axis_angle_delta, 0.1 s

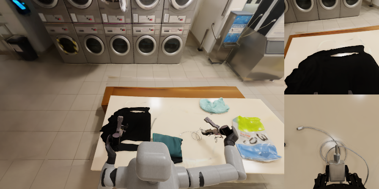R 418 -584 161, 36 23 -90, 54 -84 0, 33. L 470 240 217, 82 -8 -56, -11 -99 -2, 71. Camera -88 53 1289, 67 0 -74, 0 -100 0

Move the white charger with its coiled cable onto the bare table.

right position: -3.8 -3.2 -4.7; rotation: -0.05 0.09 -0.99 6.4; gripper: 2.1
